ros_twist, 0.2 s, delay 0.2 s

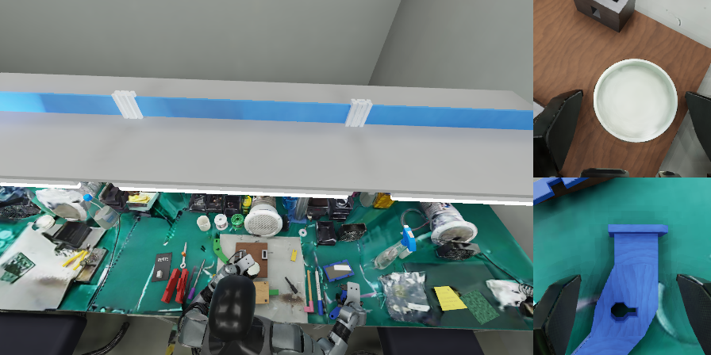R 186 -427 18, 53 -8 -85, -15 -99 0, 66. L 278 4 22, 38 -59 -71, -84 -55 1, 75. Camera -48 -66 1090, 64 3 -76, 7 -100 2

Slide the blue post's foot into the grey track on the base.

right_twist: {linear: {x: 0.000, y: -0.002, z: 0.002}, angular: {x: 0.00, y: 0.00, z: 0.00}}
right_gripper: {position: 0.065}
left_twist: {linear: {x: 0.000, y: 0.000, z: 0.000}, angular: {x: 0.00, y: 0.00, z: 0.00}}
left_gripper: {position: 0.076}
